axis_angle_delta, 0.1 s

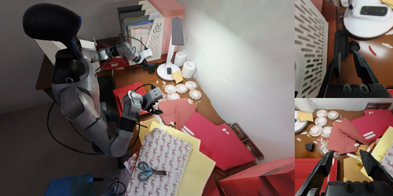R 307 -119 120, 75 0 -66, -1 -100 -1, 61. L 369 267 71, 65 21 -73, 3 -97 -25, 27. Camera 150 -427 647, 18 57 -80, 95 -30 0

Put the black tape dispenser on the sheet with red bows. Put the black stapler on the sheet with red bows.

right position: 0.5 1.7 -0.3; rotation: -0.40 -0.14 0.91 1.2; gripper: 6.1
left position: 0.1 0.1 0.1; rotation: 0.29 -0.84 0.45 0.3; gripper: 2.6
